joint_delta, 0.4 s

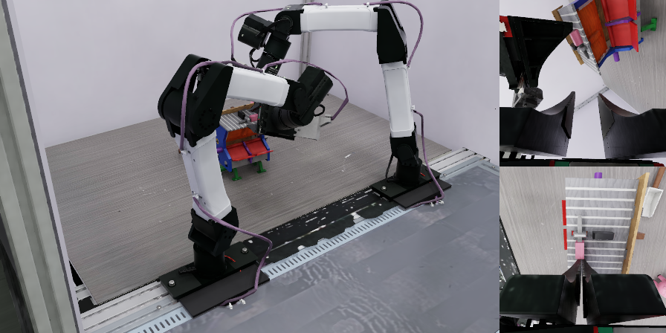R joints 38 104 99 -64 -21 -43, 287 -28 178, 3 49 -87, 100 -8 0, 0. L joints -79 79 57 -32 -54 61, 207 47 210, 85 -19 -48, -37 43 -82, 35. Camera -726 720 745, 71 -50 -50, -58 -82 0

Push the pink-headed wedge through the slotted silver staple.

R486480483499495491500 L500500500500500500501
